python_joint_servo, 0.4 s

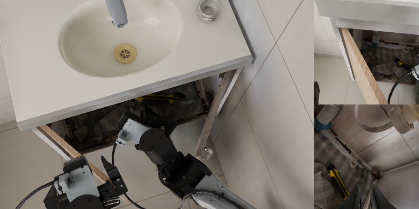R joints 36 68 38 0 24 -36, 334 16 295, 88 13 -45, 43 -60 67, 13. L joints 7 40 74 -66 -4 -4, 189 176 459, 83 17 -53, 21 -98 2, 98. Camera 43 52 1245, 31 -7 -95, -22 -98 0
right.servo_j([0.629, 1.189, 0.671, 0.000, 0.414, -0.623])
right.gripper.move(0.013)
left.servo_j([0.126, 0.692, 1.291, -1.156, -0.070, -0.062])
left.gripper.move(0.098)

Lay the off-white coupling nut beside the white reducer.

right.servo_j([0.580, 1.042, 0.570, -0.029, 0.408, -0.746])
right.gripper.move(0.012)
